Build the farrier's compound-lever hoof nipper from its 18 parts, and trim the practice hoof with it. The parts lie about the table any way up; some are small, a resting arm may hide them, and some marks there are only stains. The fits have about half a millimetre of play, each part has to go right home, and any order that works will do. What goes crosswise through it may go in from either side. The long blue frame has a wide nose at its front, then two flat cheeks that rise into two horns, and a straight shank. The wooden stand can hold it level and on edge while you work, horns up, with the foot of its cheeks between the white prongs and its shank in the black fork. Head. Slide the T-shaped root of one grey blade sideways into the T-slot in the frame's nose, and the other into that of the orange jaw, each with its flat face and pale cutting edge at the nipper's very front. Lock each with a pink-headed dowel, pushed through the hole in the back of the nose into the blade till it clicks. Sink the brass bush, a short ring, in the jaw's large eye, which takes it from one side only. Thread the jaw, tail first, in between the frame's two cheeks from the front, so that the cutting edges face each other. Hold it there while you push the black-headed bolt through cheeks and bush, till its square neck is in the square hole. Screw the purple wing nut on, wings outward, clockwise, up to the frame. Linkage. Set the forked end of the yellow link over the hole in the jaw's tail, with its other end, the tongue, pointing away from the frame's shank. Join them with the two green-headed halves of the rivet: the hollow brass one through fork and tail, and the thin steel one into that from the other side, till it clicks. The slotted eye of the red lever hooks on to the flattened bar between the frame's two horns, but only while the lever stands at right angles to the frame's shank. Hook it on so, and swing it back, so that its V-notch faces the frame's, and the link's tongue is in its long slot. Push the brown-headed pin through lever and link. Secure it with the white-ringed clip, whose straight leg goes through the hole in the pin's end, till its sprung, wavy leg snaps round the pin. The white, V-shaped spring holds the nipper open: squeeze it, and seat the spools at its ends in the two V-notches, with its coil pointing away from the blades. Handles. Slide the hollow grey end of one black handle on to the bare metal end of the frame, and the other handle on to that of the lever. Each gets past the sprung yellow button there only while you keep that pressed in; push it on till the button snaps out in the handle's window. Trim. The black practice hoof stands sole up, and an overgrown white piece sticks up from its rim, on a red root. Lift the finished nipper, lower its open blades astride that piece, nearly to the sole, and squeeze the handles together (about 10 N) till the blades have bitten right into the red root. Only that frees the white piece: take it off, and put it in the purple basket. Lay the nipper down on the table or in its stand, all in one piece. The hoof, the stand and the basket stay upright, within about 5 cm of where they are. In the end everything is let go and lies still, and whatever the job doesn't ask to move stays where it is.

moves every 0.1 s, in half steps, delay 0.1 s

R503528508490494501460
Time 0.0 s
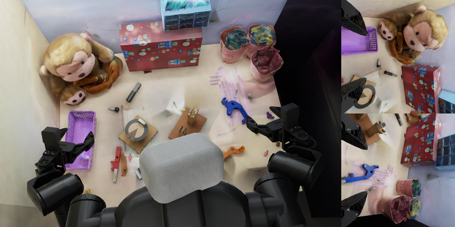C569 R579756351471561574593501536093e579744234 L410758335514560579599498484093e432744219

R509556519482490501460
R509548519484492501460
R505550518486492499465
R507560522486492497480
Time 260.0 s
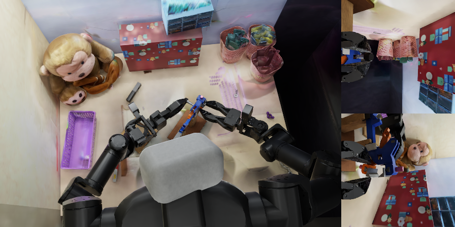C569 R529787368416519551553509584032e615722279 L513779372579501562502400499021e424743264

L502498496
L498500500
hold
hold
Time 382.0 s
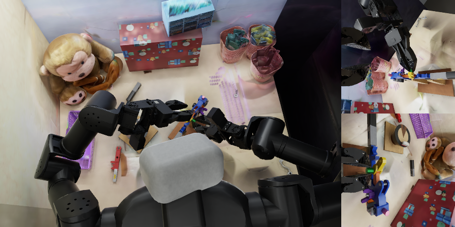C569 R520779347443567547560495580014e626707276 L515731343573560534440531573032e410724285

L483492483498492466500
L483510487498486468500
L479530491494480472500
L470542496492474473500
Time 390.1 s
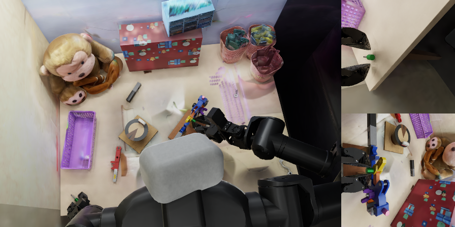C569 R520779347443567547560495580014e626707276 L394813273457584534438501421032e422707180

L496512502
L498508500
L500504498498502500468
L502502498498502500468
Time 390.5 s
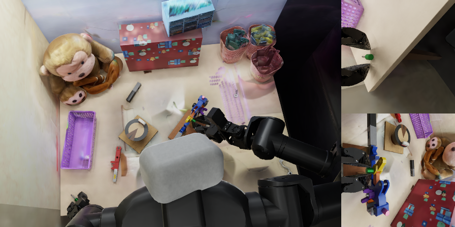C569 R520779347443567547560495580014e626707276 L393815273458584534438501422027e422708181

L502502500498500500477
L502502498500500498487
L502502500500500498487
L500502496498500500487
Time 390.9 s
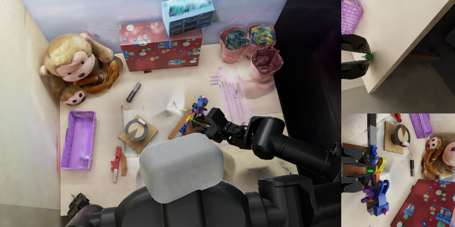C569 R520779347443567547560495580014e626707276 L393815273458584535438501422013e421708181

L498502496
hold
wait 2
L500478498
L500452498
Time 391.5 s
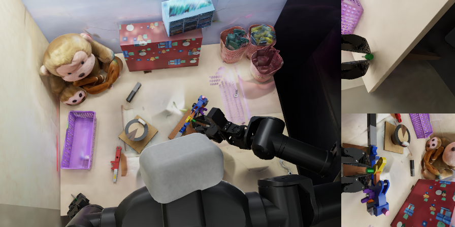C569 R520779347443567547560495580014e626707276 L393814273458584534438500422013e422708180

L498460504519466487490
L498484504536432472490
L498498500542418467490
L494498500542416469490
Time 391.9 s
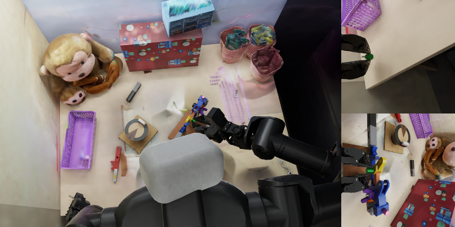C569 R520779347443567547560495580014e626707276 L394809273459585534465520408013e432708178

L496498500540416469490e578530509
L498498502540418467490e563528514
L502500504540420467490
L500496504542418467490
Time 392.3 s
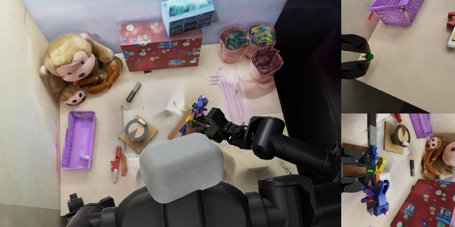C569 R520779347443567547560495580014e626707276 L393809272459585534529547417013e447714179

L509456513528446472490e492498499
L519418517512474475490e477482486
L520414525510484475490
L520432525512482473490
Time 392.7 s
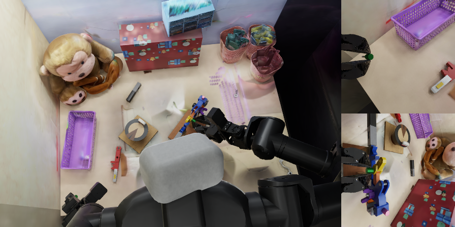C569 R520779347443567547560495580014e626707276 L396801274467588534566547441013e449715179

L520446525512482471490e474498500
L520450529514484471490e464500500
L522454531516486471490
L522456527516486471490
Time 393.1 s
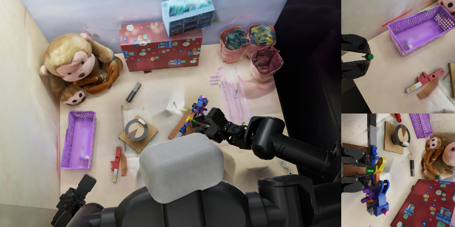C569 R520779347443567547560495580014e626707276 L403791279484591538582534453013e445715179

L522458529516484471490e496506504
L522462529516484471490e492506503
L524464532518488471490
L524466532520488471490
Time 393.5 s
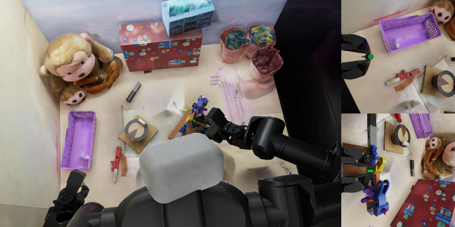C569 R520779347443567547560495580014e626707276 L410784284501588547592518465013e445716180

L524468532520486471490e506502502
L524470532518486473490
L526472528516488473490
L530474532518488471490e492490493
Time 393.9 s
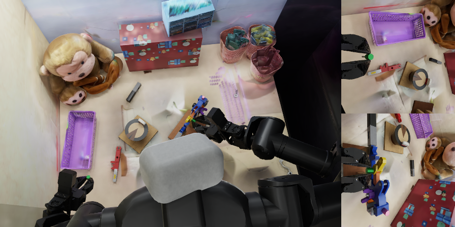C569 R520779347443567547560495580014e626707276 L418778291516579559597500474013e448718181

L528476530518490471490e489488491
L528482526518490471490
L530484530516490471490
L534484530516490469490
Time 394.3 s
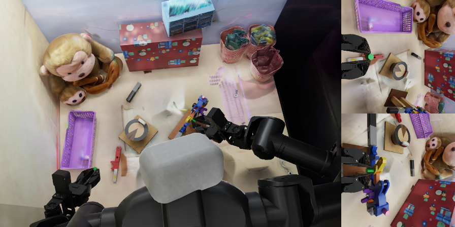C569 R520779347443567547560495580014e626707276 L426773298528565571596481479013e447717180

L536482536518490469490e492500499
L538486535516490467490e494502502
L544490533512494467490
L546488539512494467490
